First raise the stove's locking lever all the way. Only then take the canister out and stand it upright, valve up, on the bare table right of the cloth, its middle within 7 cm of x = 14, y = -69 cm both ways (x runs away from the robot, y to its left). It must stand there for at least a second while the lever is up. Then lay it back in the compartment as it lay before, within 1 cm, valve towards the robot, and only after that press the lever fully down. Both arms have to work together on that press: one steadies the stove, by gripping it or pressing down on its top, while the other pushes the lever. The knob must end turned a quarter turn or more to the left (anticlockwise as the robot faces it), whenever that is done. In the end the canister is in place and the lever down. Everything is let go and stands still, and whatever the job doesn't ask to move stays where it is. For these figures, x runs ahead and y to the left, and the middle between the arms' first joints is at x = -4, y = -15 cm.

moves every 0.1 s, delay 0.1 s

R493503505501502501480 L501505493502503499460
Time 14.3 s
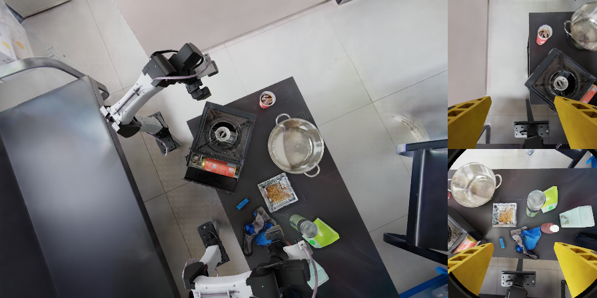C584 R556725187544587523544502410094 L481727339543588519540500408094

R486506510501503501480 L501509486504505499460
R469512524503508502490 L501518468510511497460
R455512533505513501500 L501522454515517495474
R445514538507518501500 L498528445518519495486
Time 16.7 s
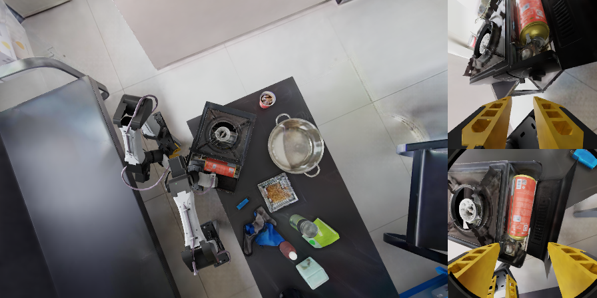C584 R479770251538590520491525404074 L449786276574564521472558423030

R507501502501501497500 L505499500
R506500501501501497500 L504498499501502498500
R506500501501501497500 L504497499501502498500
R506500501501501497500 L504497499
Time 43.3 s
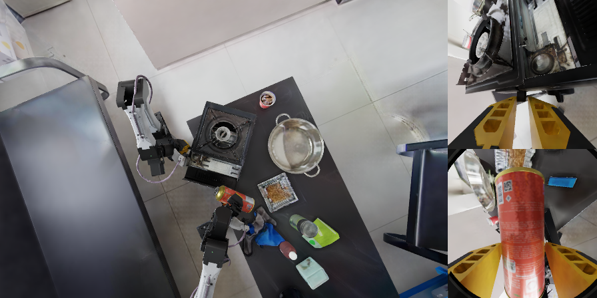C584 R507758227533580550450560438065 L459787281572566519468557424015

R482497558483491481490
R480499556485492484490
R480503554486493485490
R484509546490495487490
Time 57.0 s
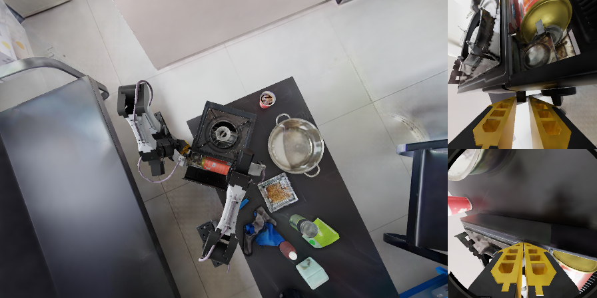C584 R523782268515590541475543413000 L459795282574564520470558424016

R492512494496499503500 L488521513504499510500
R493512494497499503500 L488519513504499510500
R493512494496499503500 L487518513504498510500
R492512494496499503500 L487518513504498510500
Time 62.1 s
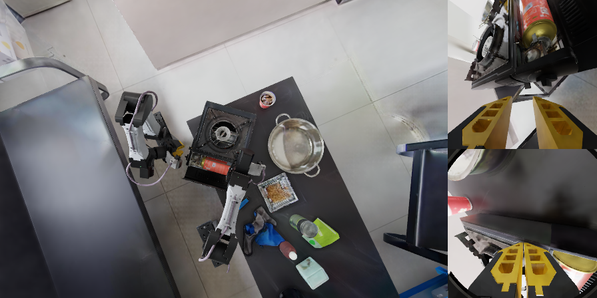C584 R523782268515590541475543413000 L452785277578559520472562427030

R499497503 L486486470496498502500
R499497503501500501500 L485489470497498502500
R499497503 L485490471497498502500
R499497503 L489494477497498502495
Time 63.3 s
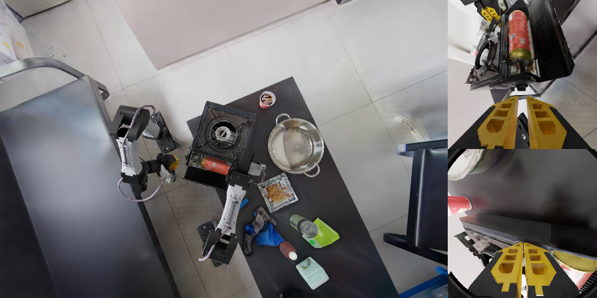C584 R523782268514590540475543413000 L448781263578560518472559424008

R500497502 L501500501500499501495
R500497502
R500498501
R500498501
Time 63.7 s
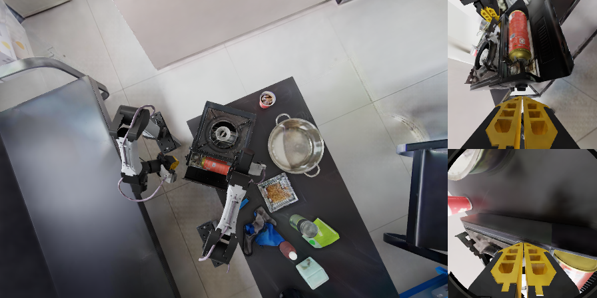C584 R523782269514590541475543413000 L448781263578560518472559424000

R500498501
R500498501
R500498501
R501498501
R501498501
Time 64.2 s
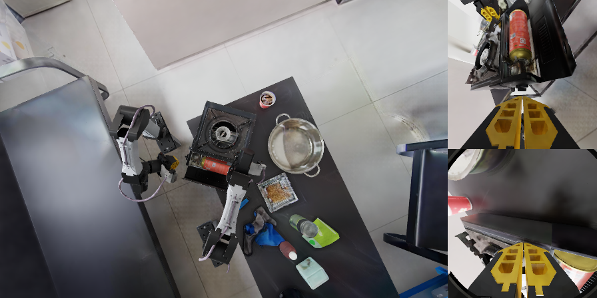C584 R523782269514590541475543413000 L448781263578560519472559425000

R500498501
R500498501
R500498501 L500502501
R501498501 L501504501
R501498501 L504509504501500501500
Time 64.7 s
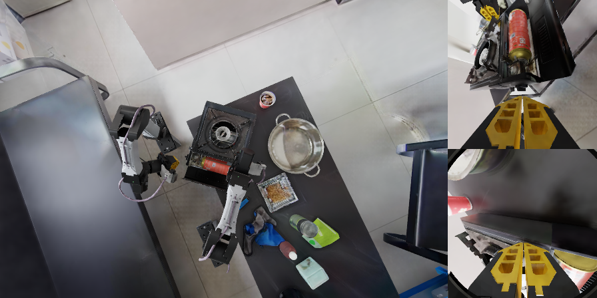C584 R523782269514590541475543413000 L448782263577561518472558424000

R501498501 L506513508
R500498501 L508513510503501502500
L508511510503501501500
L507507508503501501500
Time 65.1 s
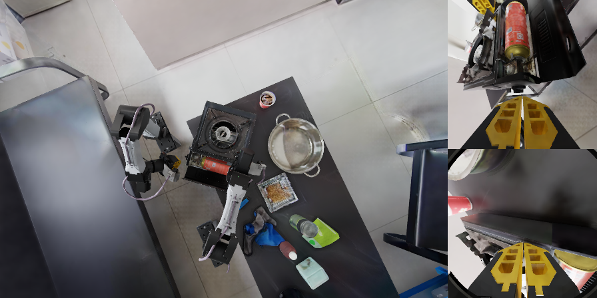C584 R523782269514590541475543413000 L451786265575563518471556422000

L506506506504501500500
L507506505503501500500
L507506505503502499500
L507505505503502499500
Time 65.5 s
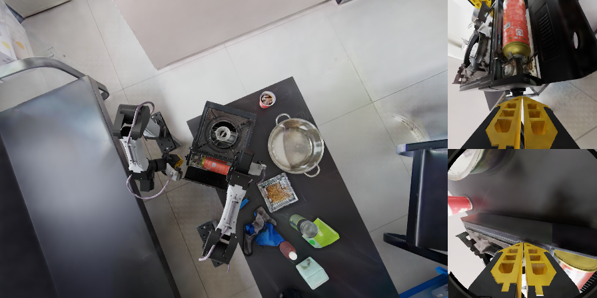C584 R523782269514590541475543413000 L452788266574564519471556423000

L507503504503502498500
L506501503503502498500
L505500503502502498500
L504500503502501498500
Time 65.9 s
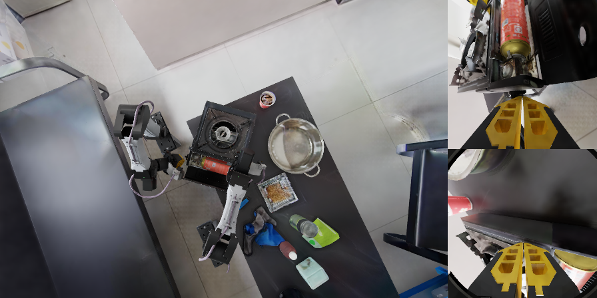C584 R523782269514590541475543413000 L453790266574565519470557424000

L504499503502501497500
L503499502502501497500
L503499502502501497500
L503499502
L503499503
L502499503
L502499502
L502500502
L502500502
L502499503
L502499503
L503499502
L503500504
L503500505
L504499509502501498500
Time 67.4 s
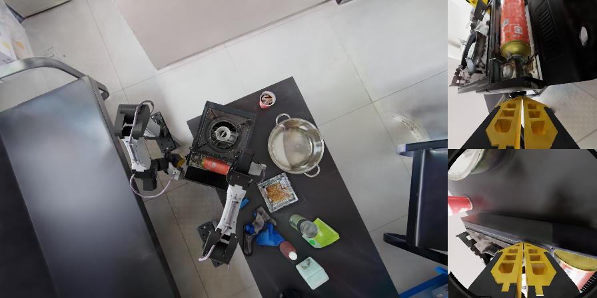C584 R523782269514590541475543413000 L454790267574564519470558424000

L505499511
L505498512
L505499512502501497500
L505499511503500497500
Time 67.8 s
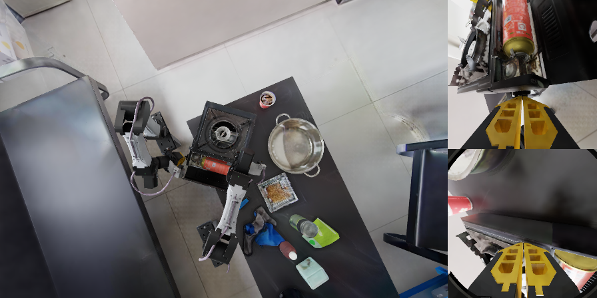C584 R523782269514590541475543413000 L454790268574565518469556423000

L506500513505500497500
L506500515505500497500
L506499516505500497500
L507499517506500496500
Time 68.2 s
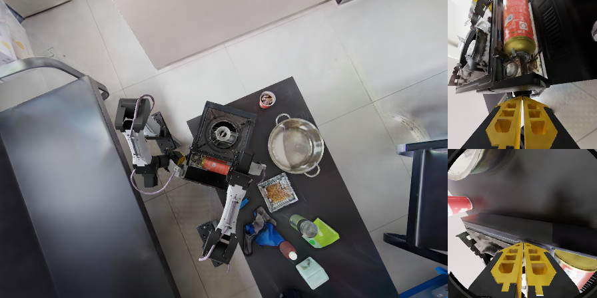C584 R523782269514590541475543413000 L454790269574566517469554422000

L507500517506500496500
L507500517507500496500
L507500516507500496500
L506499513506500496500
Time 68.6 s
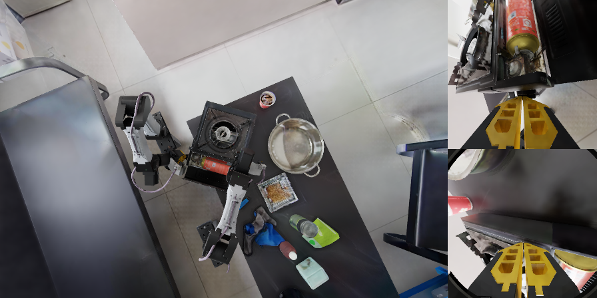C584 R523782269514590541475543413000 L455790271574565518470555422000

L505499511506501496500
L505499509505501497500
L505499509505501497500
L504499509505500497500
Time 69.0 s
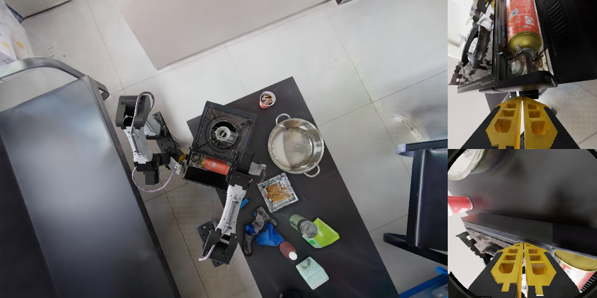C584 R523782269514590541475543413000 L455790272574565518469556423000

L504499509505500497500
L504499508504500496500
L504499508504500497500
L504499508505500497500
L504499508505500496500
L504499508504500496500
L504499508504500497500
L504499508505500497500
L504499508505500497500
L504500509504500497500
L504501510504500497500
L504504512504500497500
L504507512504500498500
L504507512504500498500
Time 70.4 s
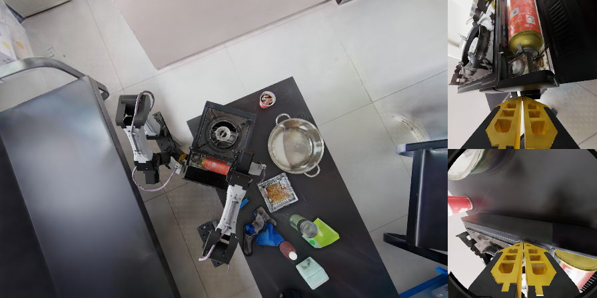C584 R523782269514590541475543413000 L455790273574565518470556423000

L503508511505500499500
L501508508504500500500
L500507505503501500500
L500508505503501500500
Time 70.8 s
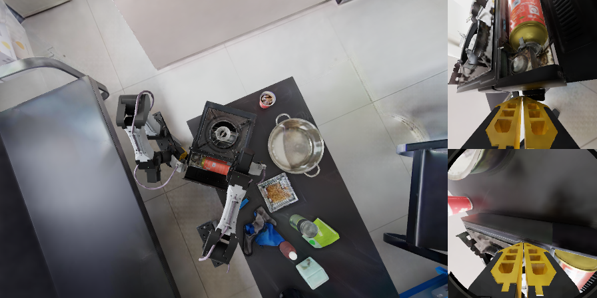C584 R523782269514590541475543413000 L456792275574564519470557424000

L499509504503500501500
L499508504504500501500
L498508504504500501500
L498509504503500502500
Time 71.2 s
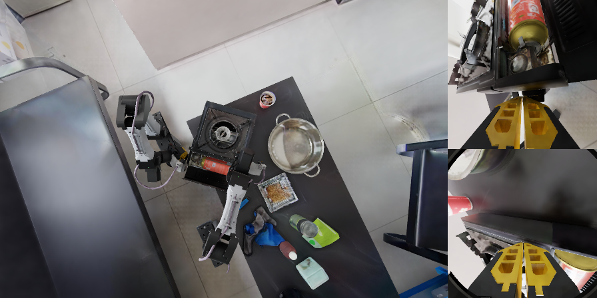C584 R523782269514590541475543413000 L456792275575563519470558424000

L497509504502500502500
L497509504502500502500
L497509504502500502500
L497509504503500502500
L497509504503500502500
L497509504502500502500
L497509504502500502500
L497508504502500502500
L497509504502500502500
L497509504502500502500
L497509504503500502500
L497509504502500502500
L496507504
L494505504
L489499502502500501500
L483493500501500500500
R500493500501500499500 L478485494
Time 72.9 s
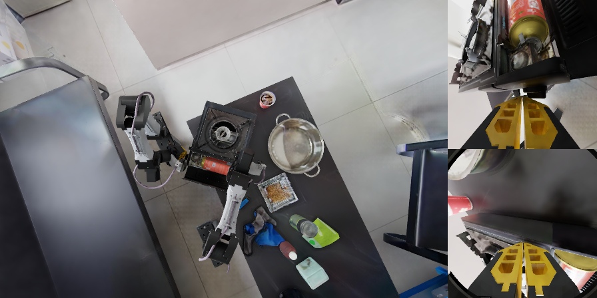C584 R523782269514590541475543413000 L454792277575563522469562428000

R500485500503500499500 L476480486494498498500
R500466501506500498500 L475480484492497498500
R500450501509500497500 L475481485493496499500
R499439499512500496500 L478484487494496500500
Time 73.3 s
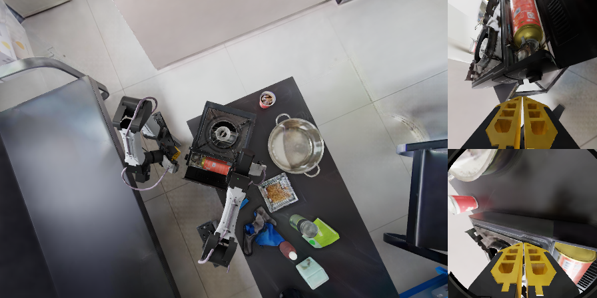C584 R523774269515588546475548416000 L447784274576562520469562428000

R498436495514500496500 L480487489494496500500
R496444490513500497500 L485491492496497500500
R495451487512500497500 L488494494497498500500
R494464484510500497500 L492497495
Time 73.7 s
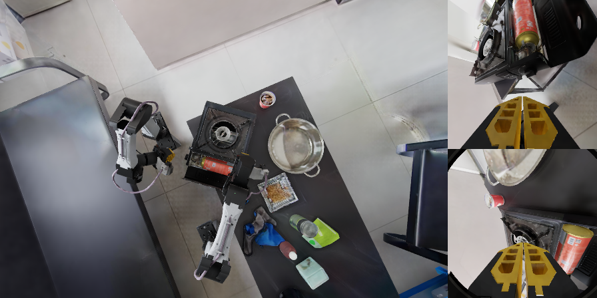C584 R522751267520577561479564426000 L443780272575563520470560425000

R493474481508500498500 L494498496
R494490483504500499500 L496499497
R495505487500500500500 L496499497
R497516493497500501500 L496498497
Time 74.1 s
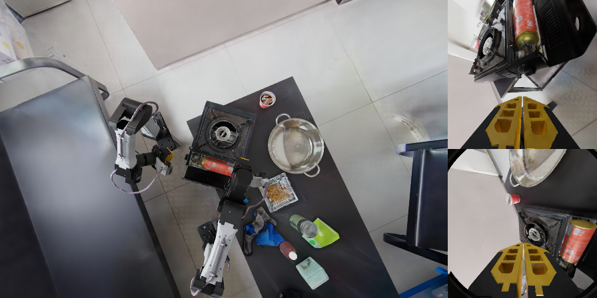C584 R520738262523567570482574435000 L442780272575563520470559425000

R498521496495500502500 L496498496
R499520497496500502500 L496498496
R499519497496500502500 L497499496
R499519497495500502500 L497499496
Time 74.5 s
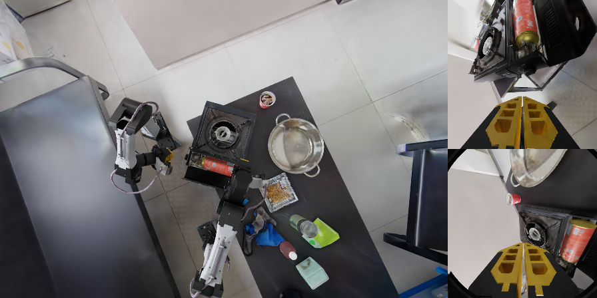C584 R520739262523567570482574435000 L442780272575563520470559425000

R498518497495500502500 L497499497
R499518497496500502500 L497499497
R499518497496500502500 L497499497
R499518497495500502500 L497499497
R498518497495500502500 L497499497
R498518497496500502500 L497498497
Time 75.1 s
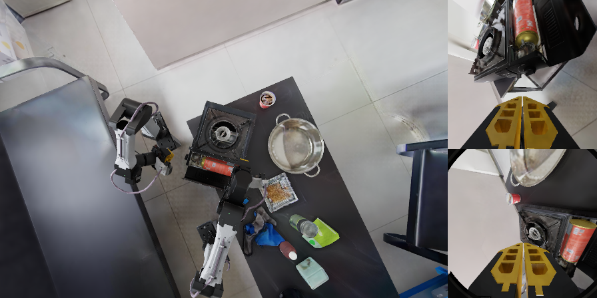C584 R520739262523567570482574435000 L442780272575563520470559425000

R499518497496500502500 L498499498
R499518497495501502500 L499499499
R499518497495500501500
R499517497496501501500
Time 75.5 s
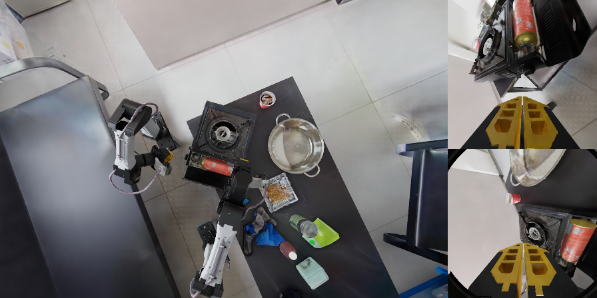C584 R520739262523567570482574435000 L442780271575563520471559425000

R499518497496500501540 L499500499500500500540
R500518496495500502540 L499500499500500500540
R500518496495500502540 L499500499500500500540
R499517497495500501540 L499500499500500500540
R498517497495500501540 L500500499500500500540
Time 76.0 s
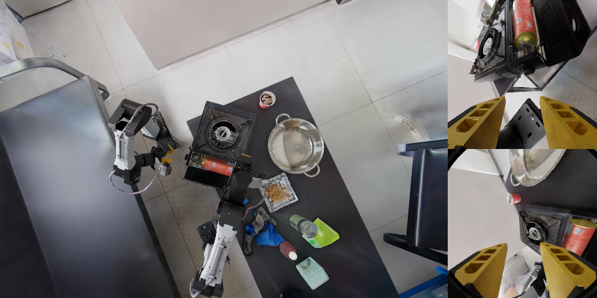C584 R520739262523567570482574435069 L441780271575563520471559425069

R499517497495500501525 L500500500500500500525
R500518496495500502510 L500500500500500500510
R499517496495500502500
R499517497495500501500
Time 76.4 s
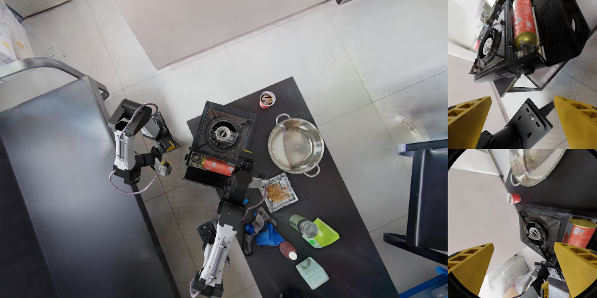C584 R520739262523567570482574435094 L441780271575563520471559425093

R499517497495500501500
R499517497495500501500
R499517497495500501500
R499517496495500501500
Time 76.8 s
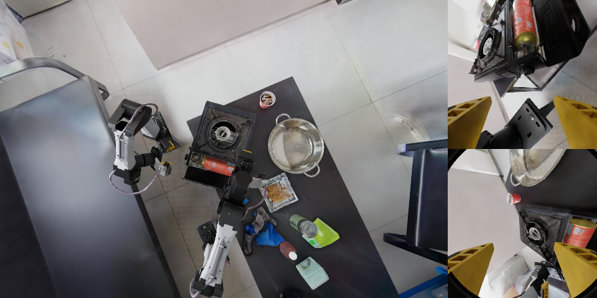C584 R520739262523567570482574435094 L441780271575563520471559425093

R500517496495500502500
R500517496495500502500
R499517497495500501500
R499517497496500501500
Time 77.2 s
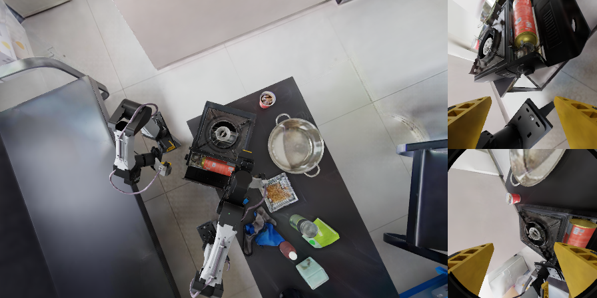C584 R520739262523567570482574435094 L441780271575563520471559425093

R499517497495500501500
R499517497495500501500
R499517497496500501500
R500517497496500501500
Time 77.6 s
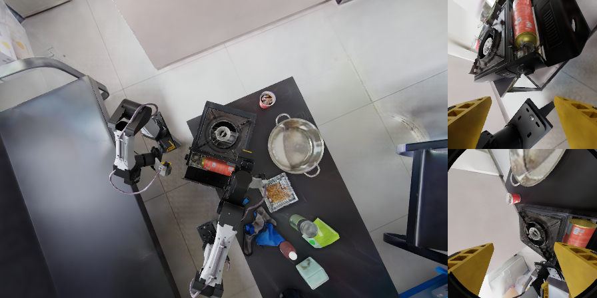C584 R520739262523567570482574435094 L441780271575563520471559425093

R499517496495500502500
R499518497495500502500
R499517497496500501500
R499517497495500501500
R499517497495500501500
R499517497495500501500
R500517497496500501500
R500517496496500501500
R499517496495500502500
R499518497495500501500
R499517497495500501500
R499517497495500501500
R499517497495500501500
done
